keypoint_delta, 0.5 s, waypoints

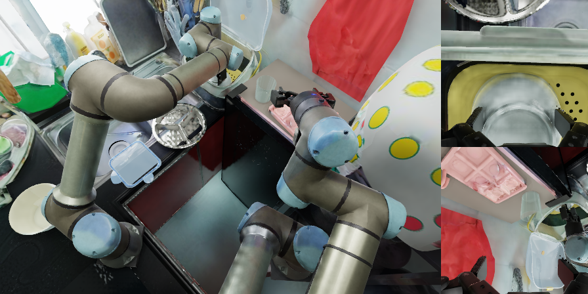R 213 528 467, 6 52 85, -100 0 7, 88. L -27 867 838, 0 100 0, -73 0 69, 87. Camera 970, 1 88 48, 100 -1 0

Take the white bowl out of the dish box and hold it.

L504500504497500503503500497
